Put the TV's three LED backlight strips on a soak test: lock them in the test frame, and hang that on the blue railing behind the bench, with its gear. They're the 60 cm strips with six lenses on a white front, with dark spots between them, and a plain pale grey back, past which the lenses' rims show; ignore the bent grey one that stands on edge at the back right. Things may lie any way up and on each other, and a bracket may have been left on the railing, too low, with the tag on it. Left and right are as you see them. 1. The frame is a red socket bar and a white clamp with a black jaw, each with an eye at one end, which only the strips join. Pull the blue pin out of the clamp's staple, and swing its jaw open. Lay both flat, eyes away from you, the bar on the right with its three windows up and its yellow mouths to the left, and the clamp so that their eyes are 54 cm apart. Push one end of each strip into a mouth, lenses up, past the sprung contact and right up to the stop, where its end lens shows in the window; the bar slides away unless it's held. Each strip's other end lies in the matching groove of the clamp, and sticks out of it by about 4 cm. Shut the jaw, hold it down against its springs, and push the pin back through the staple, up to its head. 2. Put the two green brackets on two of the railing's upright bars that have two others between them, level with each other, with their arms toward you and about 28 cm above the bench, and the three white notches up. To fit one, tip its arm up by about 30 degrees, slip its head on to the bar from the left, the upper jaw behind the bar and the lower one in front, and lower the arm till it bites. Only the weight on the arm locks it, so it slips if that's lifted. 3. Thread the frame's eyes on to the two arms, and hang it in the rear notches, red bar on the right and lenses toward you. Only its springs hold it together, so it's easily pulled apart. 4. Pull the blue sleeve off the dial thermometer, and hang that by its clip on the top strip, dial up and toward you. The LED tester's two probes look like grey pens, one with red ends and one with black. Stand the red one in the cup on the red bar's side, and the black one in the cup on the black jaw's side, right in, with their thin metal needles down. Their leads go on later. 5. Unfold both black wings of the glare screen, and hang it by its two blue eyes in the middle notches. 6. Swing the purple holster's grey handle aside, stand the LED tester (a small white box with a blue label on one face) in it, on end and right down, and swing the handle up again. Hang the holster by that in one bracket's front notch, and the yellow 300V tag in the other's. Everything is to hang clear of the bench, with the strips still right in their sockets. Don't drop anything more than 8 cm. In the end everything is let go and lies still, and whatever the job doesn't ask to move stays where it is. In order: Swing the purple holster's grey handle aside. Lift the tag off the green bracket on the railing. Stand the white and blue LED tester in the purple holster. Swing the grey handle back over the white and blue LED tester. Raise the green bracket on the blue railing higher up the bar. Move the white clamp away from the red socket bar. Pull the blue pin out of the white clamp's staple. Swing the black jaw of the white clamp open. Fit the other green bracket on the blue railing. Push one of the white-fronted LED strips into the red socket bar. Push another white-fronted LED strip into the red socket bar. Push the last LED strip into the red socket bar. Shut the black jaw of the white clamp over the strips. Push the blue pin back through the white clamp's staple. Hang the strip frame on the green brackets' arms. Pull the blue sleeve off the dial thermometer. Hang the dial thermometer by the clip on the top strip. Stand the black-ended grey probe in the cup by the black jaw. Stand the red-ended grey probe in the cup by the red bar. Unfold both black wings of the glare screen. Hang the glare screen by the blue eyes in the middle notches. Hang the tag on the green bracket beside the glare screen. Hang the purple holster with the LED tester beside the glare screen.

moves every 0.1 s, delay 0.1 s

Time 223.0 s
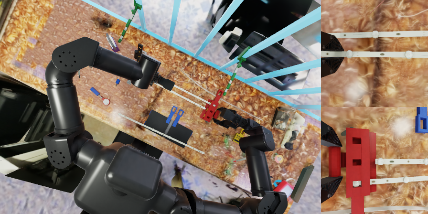C591 R584750230469594516545500589056e588650145 L483745282498600501454500411010e423632282

L502501499
L503501499
L503501499
L502501500
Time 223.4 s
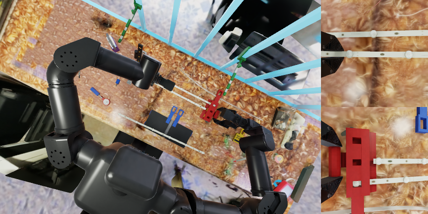C591 R584750230469594516545500589056e588650145 L484746281498600501454500411010e423632282

L501501500
L502501499
L503501499
L502501499
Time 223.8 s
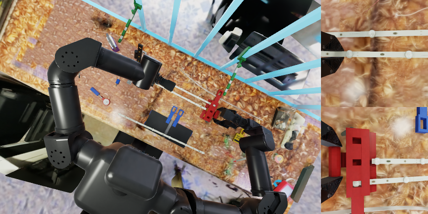C591 R584750230469594516545500589056e588650145 L484746281498600501454500411010e424632282

L502501499
L502501499
L502501499
L501501500
